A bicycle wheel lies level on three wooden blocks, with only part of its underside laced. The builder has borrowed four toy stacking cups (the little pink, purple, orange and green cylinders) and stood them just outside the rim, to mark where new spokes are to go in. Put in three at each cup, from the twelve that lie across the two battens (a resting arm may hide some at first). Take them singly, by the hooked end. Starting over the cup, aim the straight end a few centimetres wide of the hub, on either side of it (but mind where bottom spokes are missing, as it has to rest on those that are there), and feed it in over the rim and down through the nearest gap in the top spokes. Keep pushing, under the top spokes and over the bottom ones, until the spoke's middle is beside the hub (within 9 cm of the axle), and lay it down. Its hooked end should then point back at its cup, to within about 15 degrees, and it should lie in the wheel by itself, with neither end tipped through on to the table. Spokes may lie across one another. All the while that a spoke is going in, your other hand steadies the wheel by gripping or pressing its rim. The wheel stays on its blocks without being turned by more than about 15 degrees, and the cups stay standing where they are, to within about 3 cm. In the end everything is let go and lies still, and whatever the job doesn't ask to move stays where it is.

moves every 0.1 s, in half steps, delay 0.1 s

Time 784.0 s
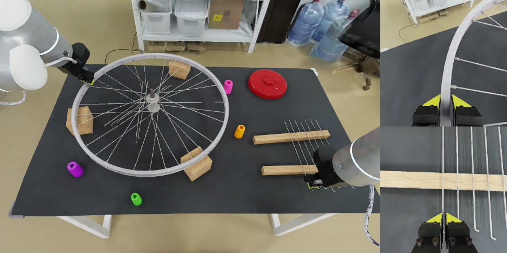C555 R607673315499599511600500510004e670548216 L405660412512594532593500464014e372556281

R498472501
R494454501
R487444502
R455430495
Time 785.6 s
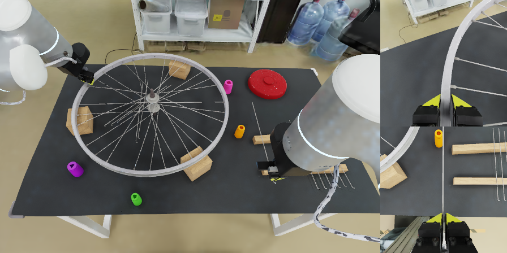C555 R557635305503600508600496506004e672562251 L405660412512594532593500464014e372556281

R420506486499496498497
R421506485
R420504484496494497497
R423504485
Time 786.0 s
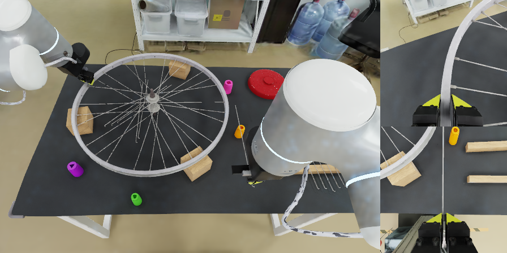C555 R543636303505600507600495506004e663565269 L405660412512594532593500464014e372556281

R421504485499498498497
R425506484
R424506482498496496497
R425508484e425506569
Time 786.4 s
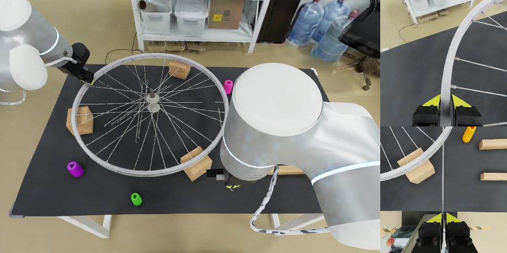C555 R529637300506600507600494506004e651565283 L405660412512594532593500464014e372556281

R423506485
R424508482497498499497
R425506484
R426506485498498496497
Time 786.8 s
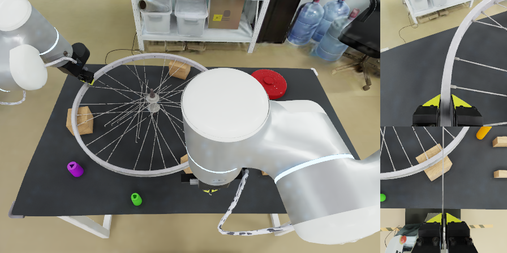C555 R515638298507600505600493506004e637566294 L405660412512594532593500464014e372556281

R425506484
R422506483
R425508484498498496497
R425508484
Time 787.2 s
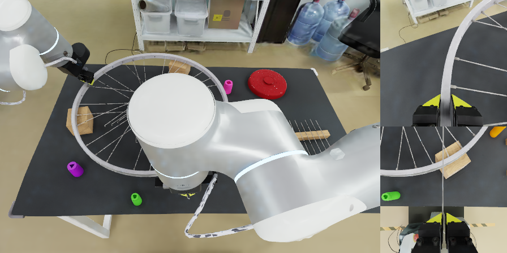C555 R501639295508600505599491506004e622565301 L405660412512594532593500464014e372556281

R425508484
R425506484
R425506484
R425506484
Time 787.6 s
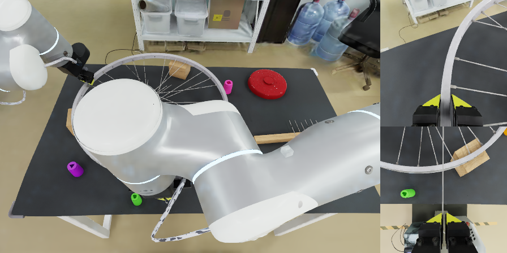C555 R487640293509599504599491506004e607565305 L405660412512594532593500464014e372556281

R427508483499500498497
R425512484
R429516484
R452514488
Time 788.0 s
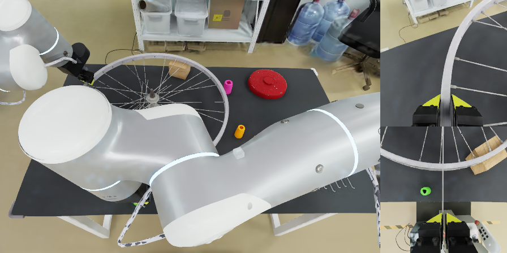C555 R474642290509599504599490506004e594565306 L405660412512594532593500464014e372556281

R462514490
R465512493
R467512492
R471510492
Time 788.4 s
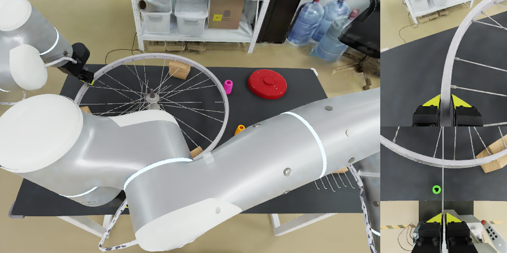C555 R467644289510599504599490506004e586566306 L405660412512594532593500464014e372556281

R479508495
R482506495
R485506496
R485504496
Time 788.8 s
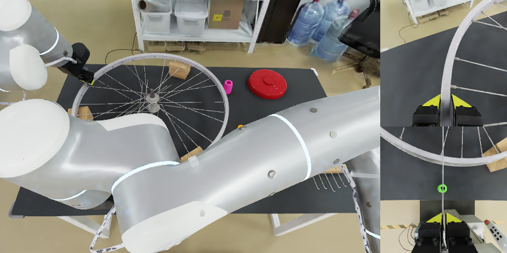C555 R464646288510599504599490506004e582566306 L405660412512594532593500464014e372556281

R487504495
R487504495
R487506495
R489504496
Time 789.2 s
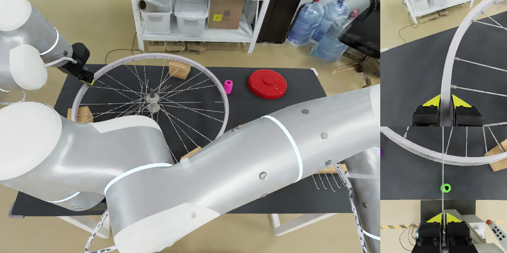C555 R461646288510599504599490506004e580567306 L405660412512594532593500464014e372556281

R495502498
hold
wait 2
R498508510496500500497
R499516521491500500497
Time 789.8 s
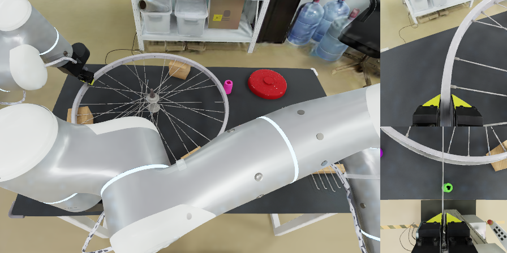C555 R460647288510599503599490507004e579568307 L405660412512594532593500464014e372556281

R501524529491502500497
R500526531
R500518545499502503497
R500512558500500504497
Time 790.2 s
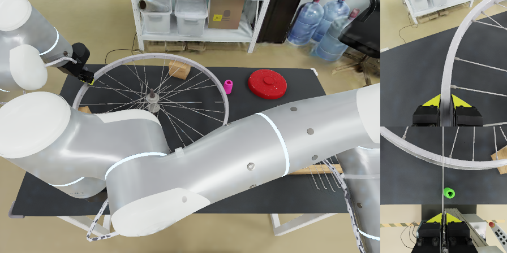C555 R460651294509600500599491507004e580571308 L405660412512594532593500464014e372556281

R500508567500502504497
R501506569500504504497
R501506573500504504497
R502506580503504505497
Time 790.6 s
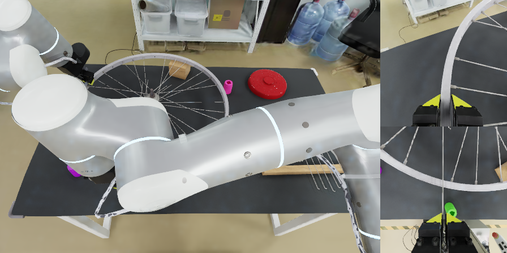C555 R459652306505600500600495507004e582573309 L405660412512594532593500464014e372556281

R502504557
R502504555499502503497
R499502565500500504497
R502502553
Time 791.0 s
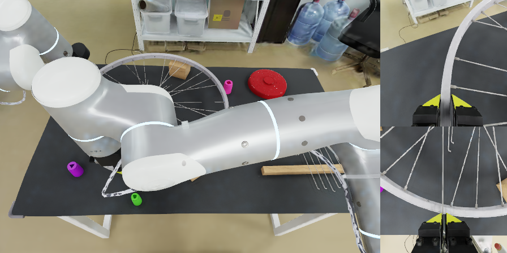C555 R458652318502600502600498507004e584575310 L405660412512594532593500464014e372556281

R503512547502504504497
R499516552504502504497
R502524562505502502497
R502528564507502501497
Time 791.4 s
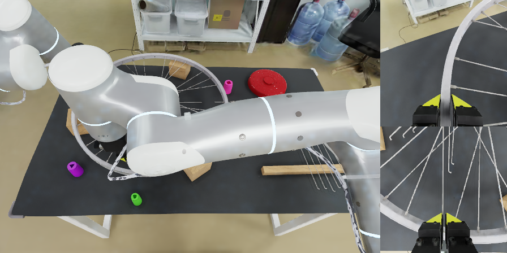C555 R458654329499600505600500506004e584578311 L405660412512594532593500464014e372556281

R500526558506500499497
R502524548504500498497
R501518542504502500497
R503510523
